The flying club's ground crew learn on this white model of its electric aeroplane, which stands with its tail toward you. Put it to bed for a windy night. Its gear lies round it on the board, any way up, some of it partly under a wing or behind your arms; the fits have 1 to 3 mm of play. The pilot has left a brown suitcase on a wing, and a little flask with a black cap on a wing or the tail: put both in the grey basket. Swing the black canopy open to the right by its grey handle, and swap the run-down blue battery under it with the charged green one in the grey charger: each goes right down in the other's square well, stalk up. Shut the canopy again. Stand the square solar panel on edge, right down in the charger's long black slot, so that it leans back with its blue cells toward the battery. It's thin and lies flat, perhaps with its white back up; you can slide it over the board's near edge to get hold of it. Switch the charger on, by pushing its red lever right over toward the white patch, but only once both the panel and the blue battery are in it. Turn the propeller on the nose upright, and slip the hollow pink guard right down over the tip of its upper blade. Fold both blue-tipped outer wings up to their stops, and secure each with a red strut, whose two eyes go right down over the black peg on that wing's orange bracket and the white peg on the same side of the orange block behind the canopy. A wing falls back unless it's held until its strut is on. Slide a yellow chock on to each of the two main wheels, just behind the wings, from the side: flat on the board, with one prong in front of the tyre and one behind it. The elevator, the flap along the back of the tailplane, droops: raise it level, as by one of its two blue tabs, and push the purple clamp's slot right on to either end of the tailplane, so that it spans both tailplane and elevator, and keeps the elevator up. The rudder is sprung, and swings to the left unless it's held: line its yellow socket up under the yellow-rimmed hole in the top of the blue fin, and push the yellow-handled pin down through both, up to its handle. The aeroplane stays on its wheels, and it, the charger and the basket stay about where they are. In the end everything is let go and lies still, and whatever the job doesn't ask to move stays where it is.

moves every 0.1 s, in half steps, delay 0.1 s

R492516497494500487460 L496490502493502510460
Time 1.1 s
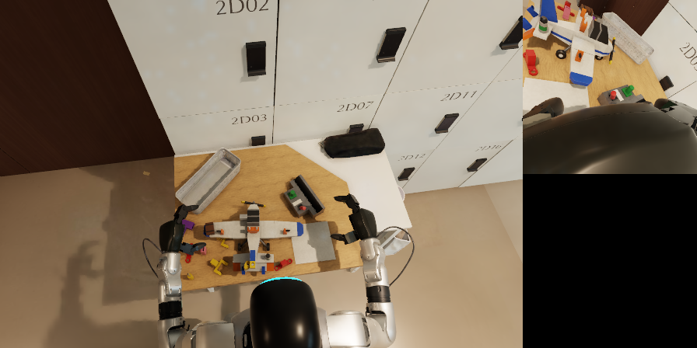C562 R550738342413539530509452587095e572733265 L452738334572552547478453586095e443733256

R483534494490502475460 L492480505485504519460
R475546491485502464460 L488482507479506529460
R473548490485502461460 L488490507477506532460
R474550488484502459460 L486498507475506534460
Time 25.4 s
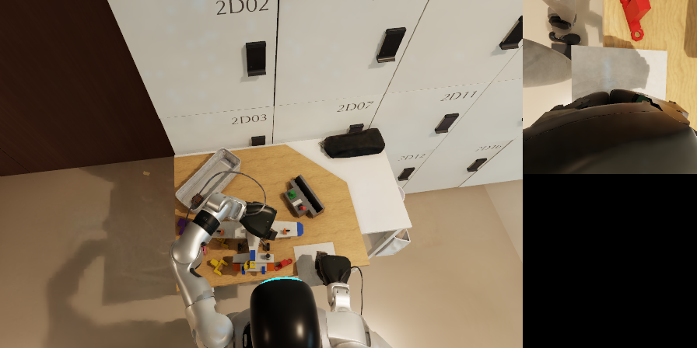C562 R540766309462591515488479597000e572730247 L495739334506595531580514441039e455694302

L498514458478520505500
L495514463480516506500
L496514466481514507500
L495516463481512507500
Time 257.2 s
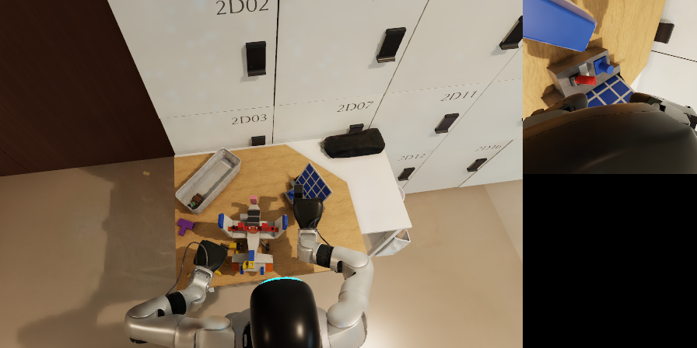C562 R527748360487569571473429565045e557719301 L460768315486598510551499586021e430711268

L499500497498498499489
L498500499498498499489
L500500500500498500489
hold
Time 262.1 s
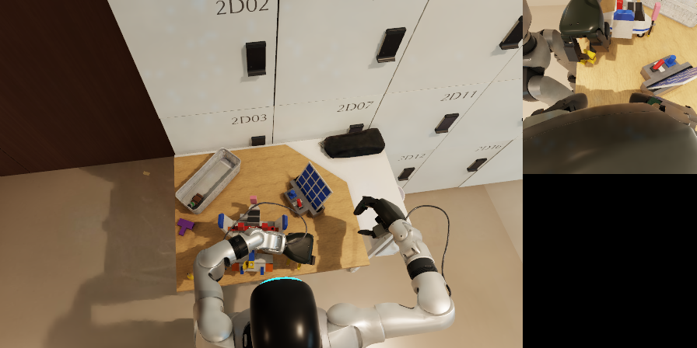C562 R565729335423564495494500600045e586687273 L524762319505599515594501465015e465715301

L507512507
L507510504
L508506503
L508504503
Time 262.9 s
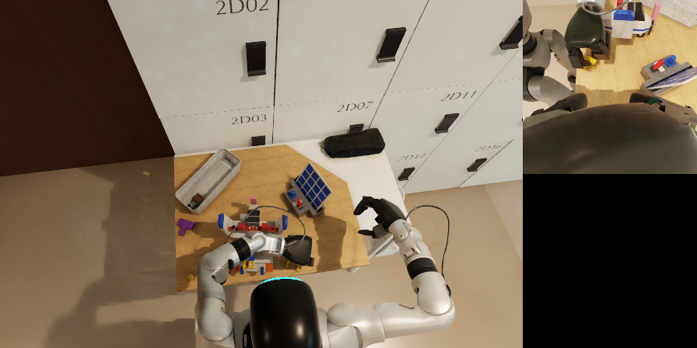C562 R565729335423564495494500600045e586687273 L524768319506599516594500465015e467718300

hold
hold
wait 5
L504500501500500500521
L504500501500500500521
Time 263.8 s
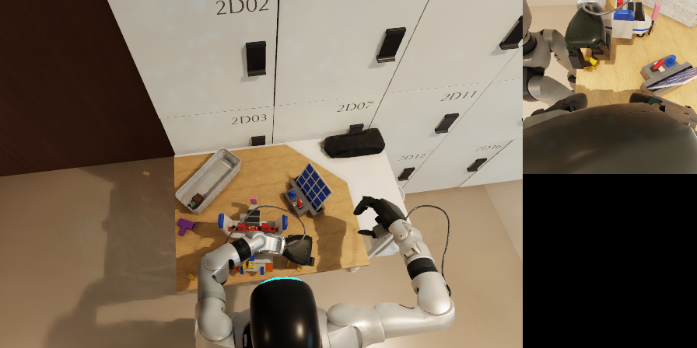C562 R565729335423564495494500600045e586687273 L525768319506599516594500465015e468718300

L502500501500500500515
L506492502499500497510
L506492502499500497508
L506492502499500497506
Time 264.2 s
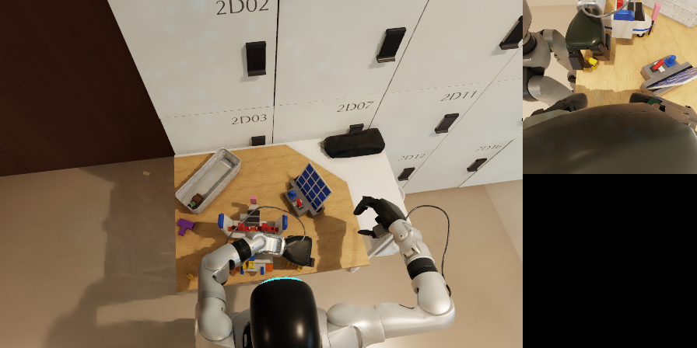C562 R565729335423564495494500600045e586687273 L524769319505599516593501465023e468719300

L503494502501500498506
L502496501501500498505
L502498501501500498505
R483516494500486500490 L501474498501500498505
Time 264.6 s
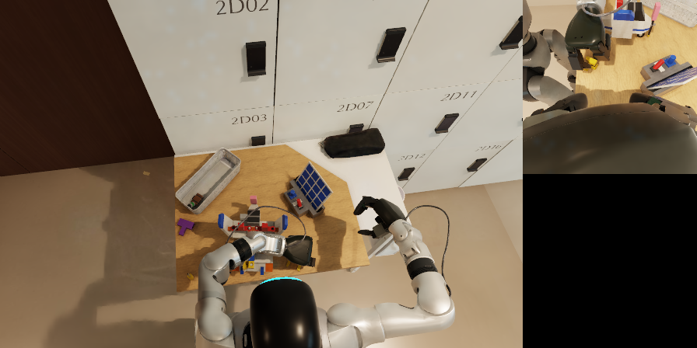C562 R565729335423564495494500600045e586687273 L525769319506599516593500464025e468718300

R463530488500470500490 L498452496
R447542482500456500494 L494430494498500499500
R444546480500452500500 L495422492497498498500
R450544482498456499500 L494418494
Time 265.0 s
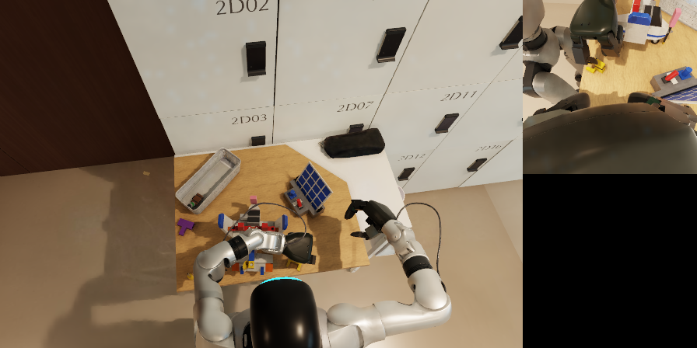C562 R559734333424562482477500597040e586690276 L524760319506598516594500465025e464715301

R456538483499462497500 L493414496495496497500
R462534485499466497500 L495416497495496497500
R462532485501466498500 L488416497493492496500
R461530487501466498500 L481418497493488493500
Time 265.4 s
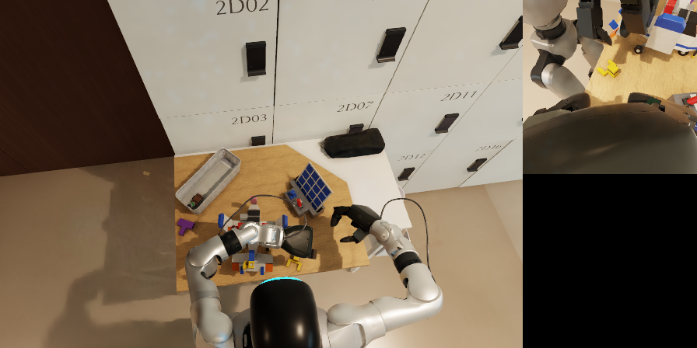C562 R551741331430563466456500590040e585696280 L522746319506599515595499468025e460710302

R461528487501466498500 L476416501491484492500
R452534486501460498500 L464426500486476489500
R446540484502454501500 L451434502482468484500
R441544481502450501500 L441454502480464482500
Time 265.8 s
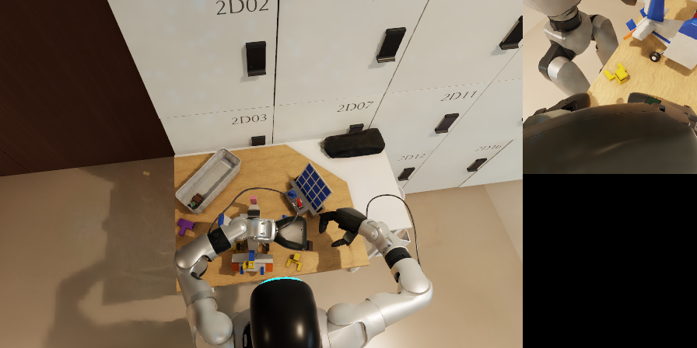C562 R544746328439563452438500579040e582702285 L517733320509599509598493479025e453705300

R444544480501450498500 L441468502480464482500
R444544480502450497500 L443482503480464482500
R444544480501450498500 L442488505480462482500e452514452
R450540482501454498500 L442492505480462482500e456514450
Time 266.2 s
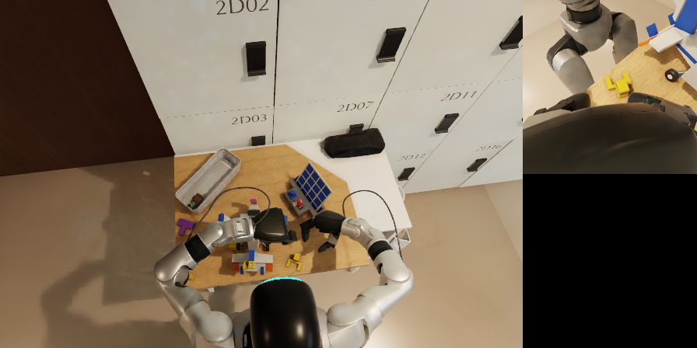C562 R534754325454562437419500558040e576710292 L506729320518598500598482503025e442705293

R454534482501458498500 L439492506480462482500
R473520490501472498500 L438492507481462485500
R487508494501484498500 L439494506480462482500
R497500498503494499500 L440494504480462482500
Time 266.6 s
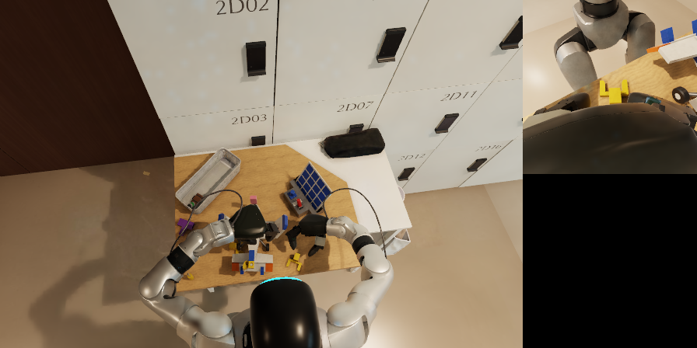C562 R528760322468562429409500541040e568715297 L495728321528596493593475528025e435706284

R494496498 L439496506482462484500
R494496498 L439494506482462484500
R492496497 L438496507482462484500
R494498498 L436496506480462482500
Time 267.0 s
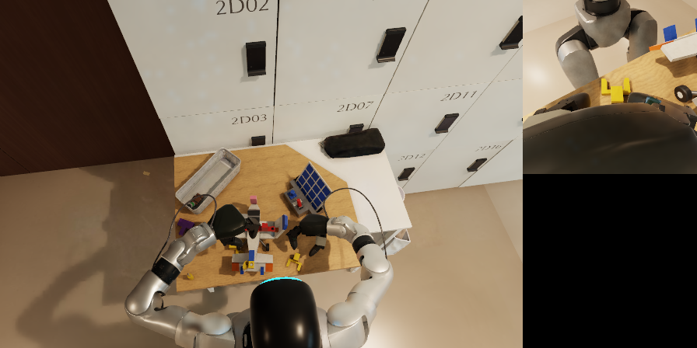C562 R528760322469563429409500540040e568715297 L485728321539591489581472552025e430704275

R496498499 L435496508480462482500
L434496507481460485500
L434496507481460485500
L434498507481460485500
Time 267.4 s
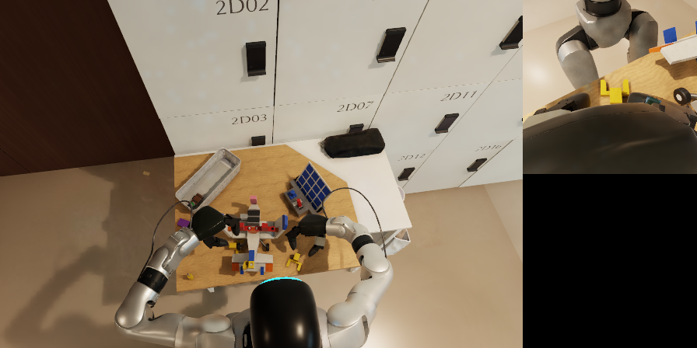C562 R527760322469563429408500539040e568715298 L474728322550585488564472572025e428700268

L432498509479460484500
L431498507481460485500
L432498506481460485500
L430498505481460485500
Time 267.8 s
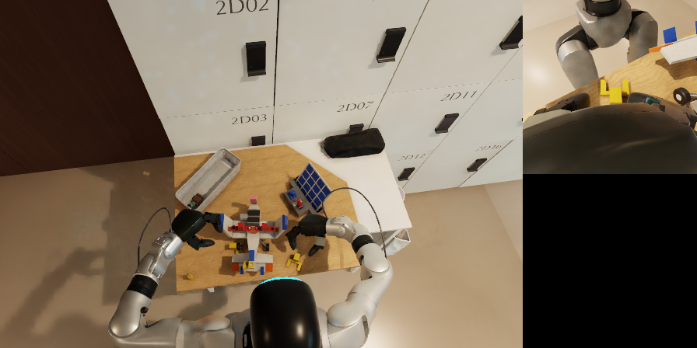C562 R527760322469563429408500539040e568715298 L464728323561579490543478587025e427696264

L432498506481460485500
L429498506481460485500
L430500505478460486500
L448502502484472492500
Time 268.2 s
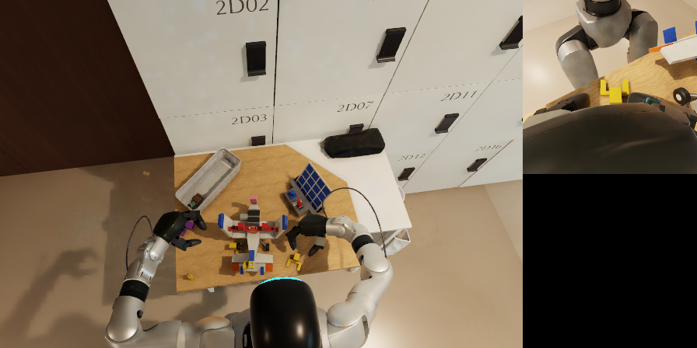C562 R527760322469563429408500539040e568715298 L454727324570571496520485597025e427693261

L452504500485476493500
L453506498487476494500
L451506499486476496500
L461504498489480498500
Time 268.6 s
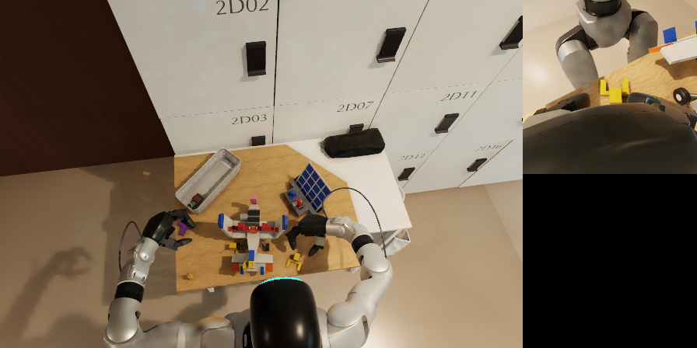C562 R527760322469563429408500539040e568715298 L447727325575566501506491599025e427692260

L468508498491484499500
L471510498491486499500
L471514498491488499500
L472514496491488499500
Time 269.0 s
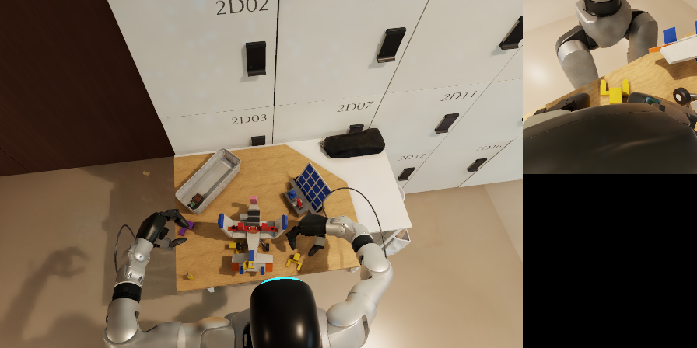C562 R527760322469563429408500539040e568715298 L443728325577564505498495600025e427692260

L473514497493488500500
L474514495492488502500
L479512496493492503500
L483508496496494502500
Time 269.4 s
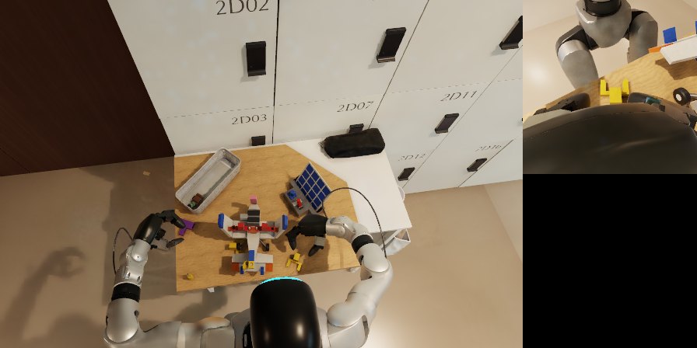C562 R527760322469563429408500539040e568715298 L441729326578563507493498600025e427692260

L486506496496496502500
L487504494
L487506494
L489506495
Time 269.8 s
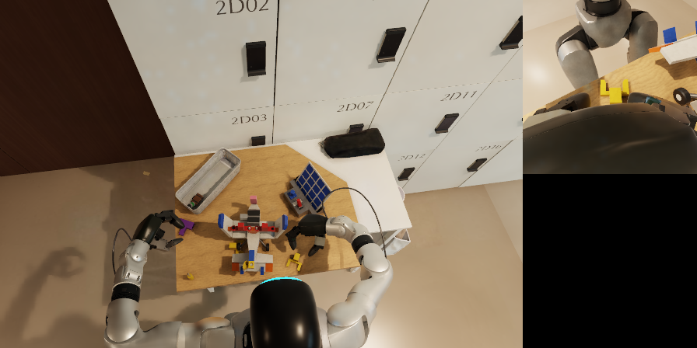C562 R527760322469563429408500539040e568715298 L440729326578562507492499600025e427693260

L491502496
L495502497
L497500498
hold
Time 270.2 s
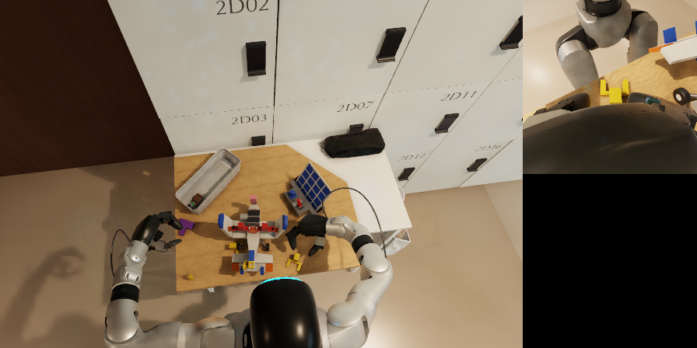C562 R527760322470563429408500539040e568715298 L439730325577563507491500600026e427692260

hold
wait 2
R495510497
R492520497
R492526495
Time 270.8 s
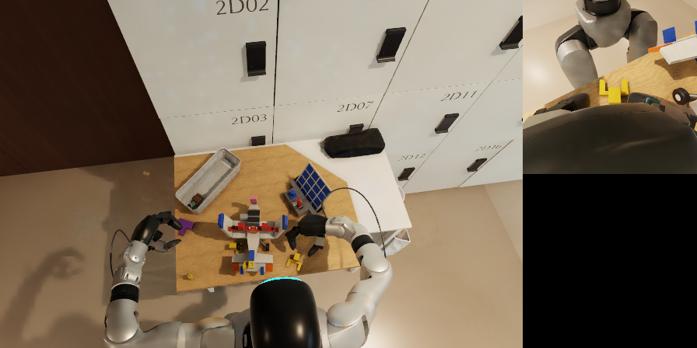C562 R526760322469564429408499539040e567715298 L439730325577563507490500600026e427692260

R497524493
R500520493
R498520492
R497520491
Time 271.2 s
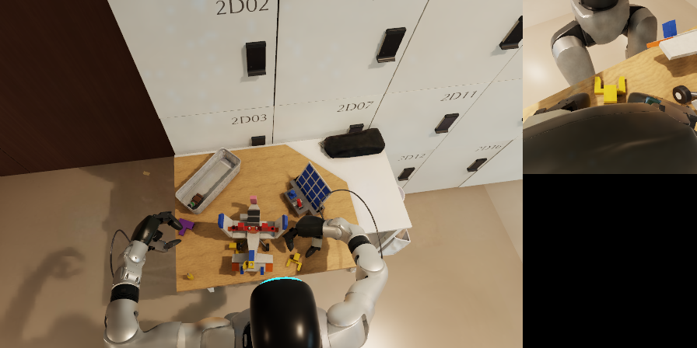C562 R525763322469564430408499539040e565717298 L439730325577563507491501600026e427692260

R497522491
R498518492
R501514491
R503508492
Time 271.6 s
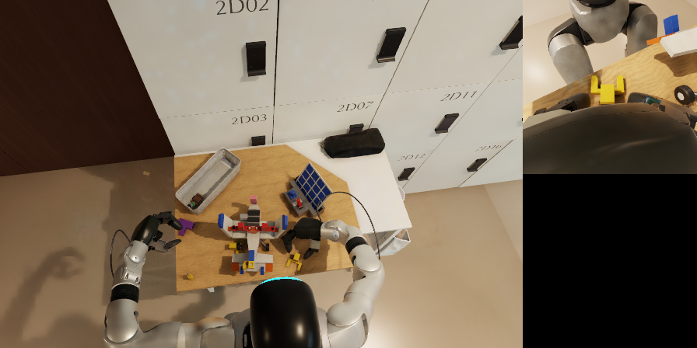C562 R524766321469564430408499539040e564718298 L439730325577563507491501600026e427692260

R503506495
R503506495
R503506495497500498462
R501504496497500498462
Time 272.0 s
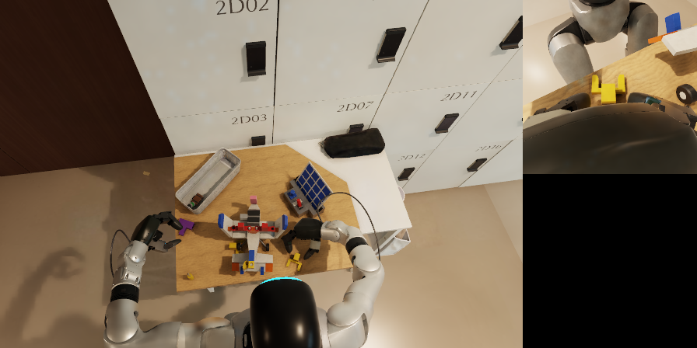C562 R525766321469564430408499539034e564719298 L439730325577563507491500600026e427692260

R499502497498500499474
R499500497499502502490
R499500497500500500490
R501500498500500500490
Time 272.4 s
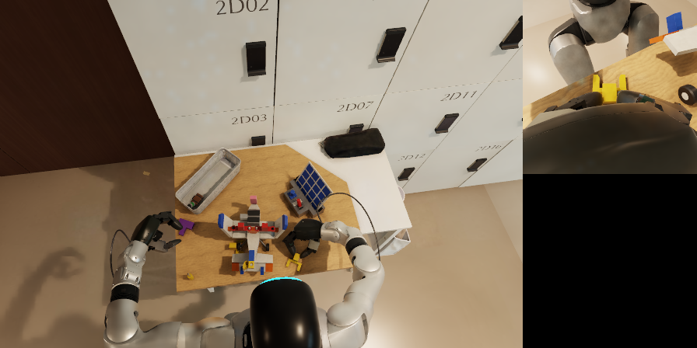C562 R524767321470563429408500539014e564719298 L439730325577563507491500600026e427692260

hold
hold
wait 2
R502482501
R502462501
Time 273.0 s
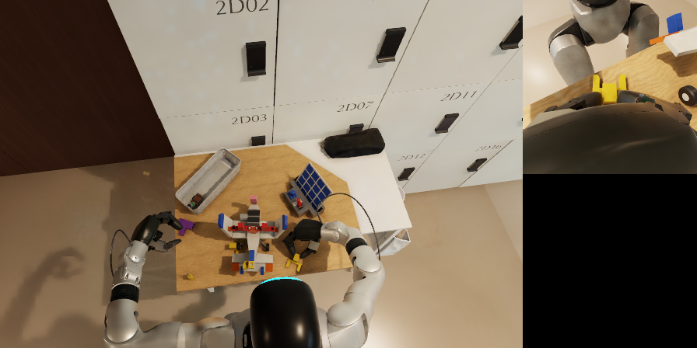C562 R525767320470564429408500539014e565718298 L439730325577563507491500600026e427692260

R492456505499514502490
R480460509499528504490
R476474511502538504490
R476486511502542504490
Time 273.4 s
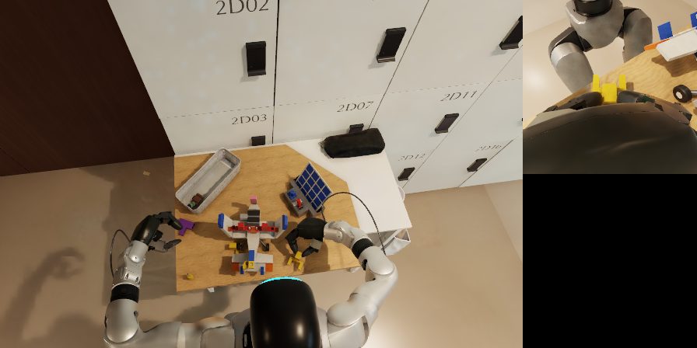C562 R525761321464564432413502549014e571714295 L439730325577563507491500600026e427692260

R476492511502544504490
R477492514502546504490
R479492515502546504490
R480492513503546502490
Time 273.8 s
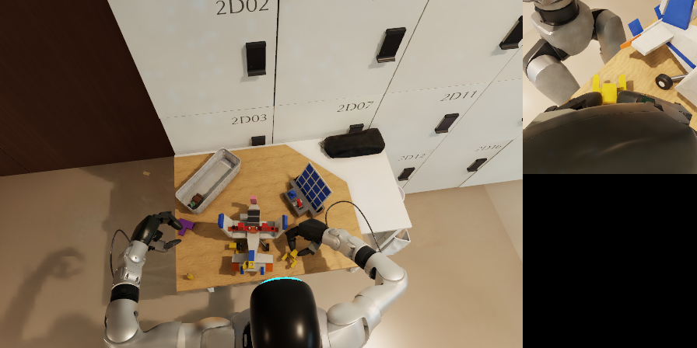C562 R522761322447563444428501570014e575712292 L439730325577563507491500600026e427692260

R481492514502546501490
R482492512502546501490
R482494512503544502490e502518487
R485494512503544502490e499522487
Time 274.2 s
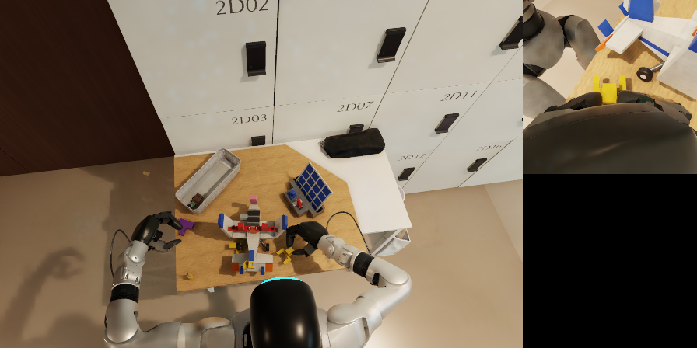C562 R520761324434563460450502587014e577713290 L439730325577563507491500600026e427692260

R483490515504544501490
R482488517504544501490
R482492512504544501490
R485492512503544502490
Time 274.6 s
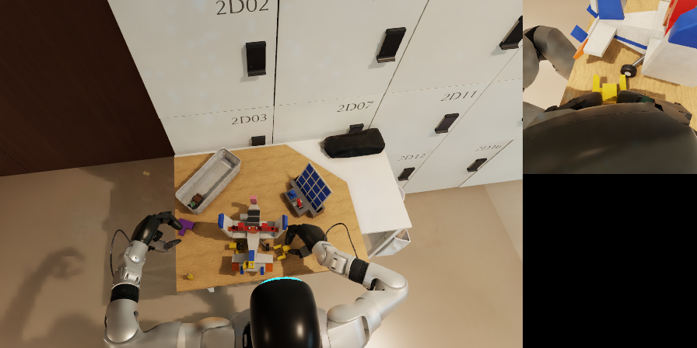C562 R517761326426564480475502597014e575717288 L439730325577563507491500600026e427692260

R485500512503542502490
R487506513504538501490
R489506510504528501490
R497506508503514499490
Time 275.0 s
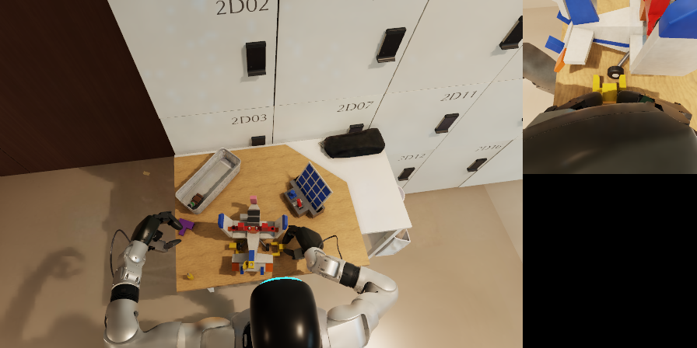C562 R515763327423563498498502600014e572723287 L439730325577563507491500600026e427692260

R501508506503506499490
R499510504
R496512502
R496510502
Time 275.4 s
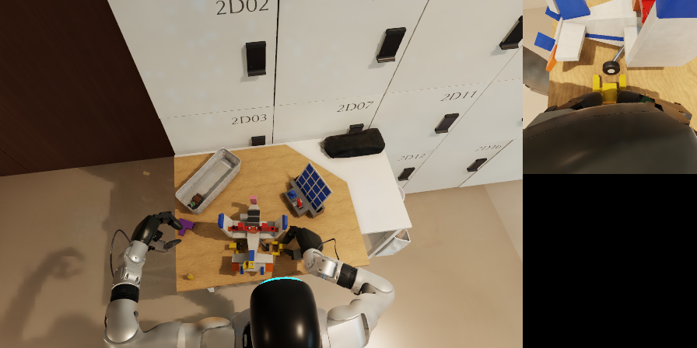C562 R515765327423564502504502600014e570725287 L439730325577563507491500600026e427692260

R494504501
R493498500
R493496500
R493496500
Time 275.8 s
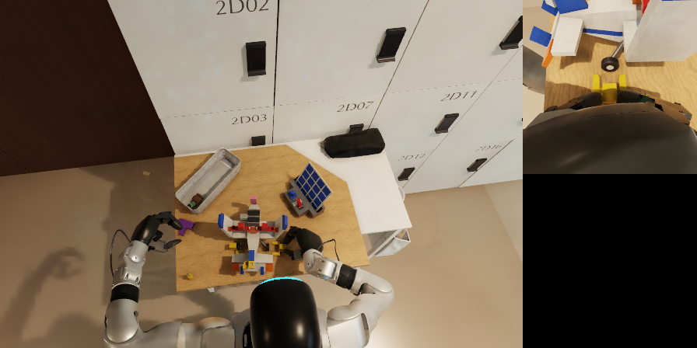C562 R516766328423564502504502600014e570725287 L439730325577563507491500600026e427692260

R494496501
R496496499
R497496501
hold
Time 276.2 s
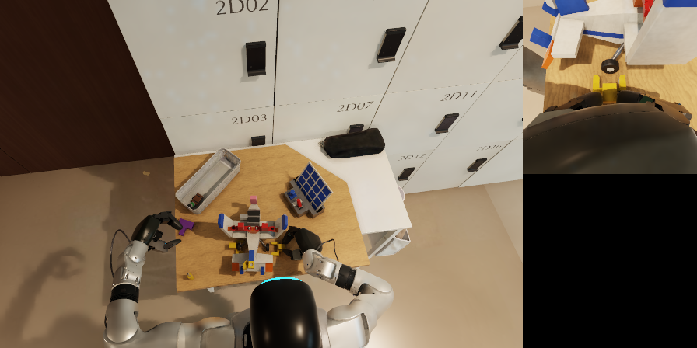C562 R515766327423564502503501600014e570726287 L439730325577563507491500600026e427692260

hold
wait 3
R494500501
R489502502500502500490
R487502501
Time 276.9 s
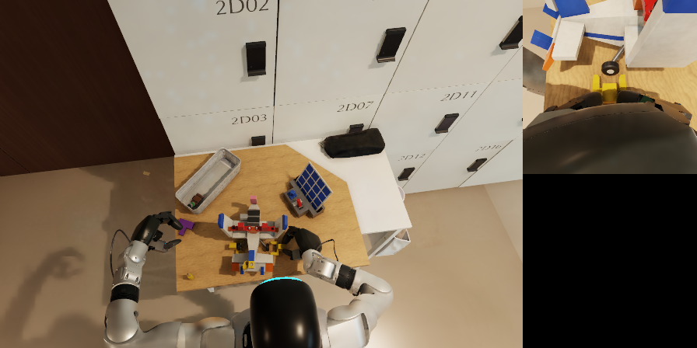C562 R514766327423563502503501600014e569726287 L439730325577563507491500600026e427692260

R490502505
R488500504
R488502504
R487502501
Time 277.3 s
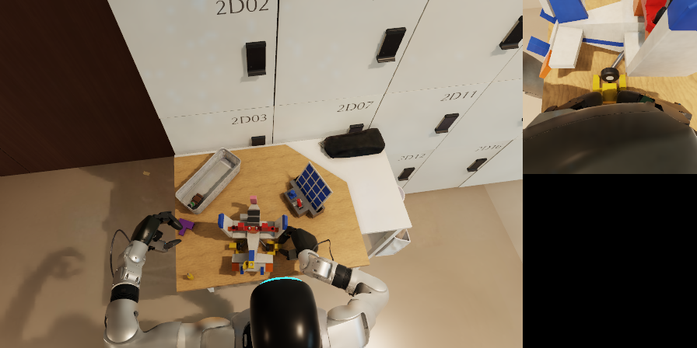C562 R512766328423563503504500600014e567727287 L439730325577563507491500600026e427692260

R487502501
R489502502
R489504502
R487506501
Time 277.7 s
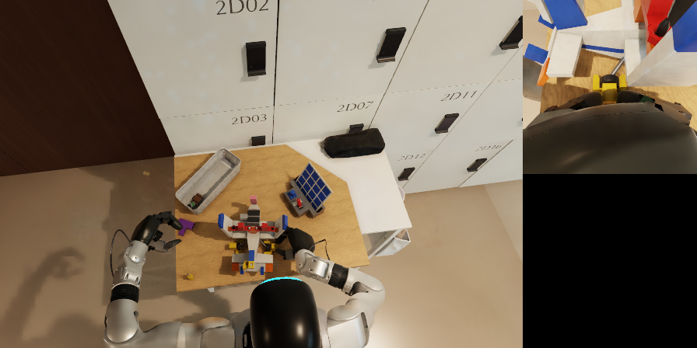C562 R509766328422563503504500600014e565728288 L439730325577563507491500600026e427692260

R487506501
R491504499
R494500498
R494498498
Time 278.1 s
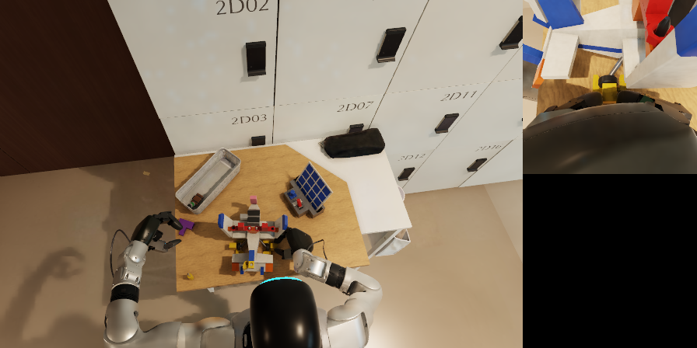C562 R508767328423564504505500600014e564729289 L439730325577563507491500600026e427692260

R494500498
R492498497
R494500498
R494500498
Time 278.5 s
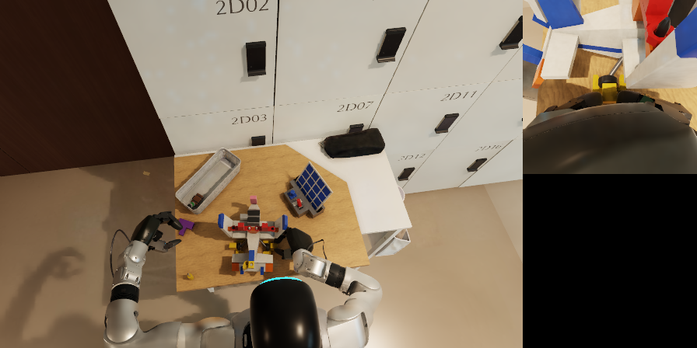C562 R508767328424564504505500600014e564729289 L439730325577563507491500600026e427692260

R494500498
R500500500
hold
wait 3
R494500498
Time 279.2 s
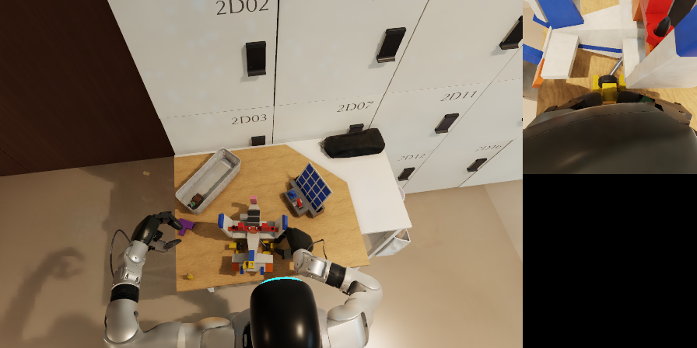C562 R508767328423564503504500600014e564729289 L439730325577563507491500600026e427692260

R491500496
R492500497
R500500500
hold
hold
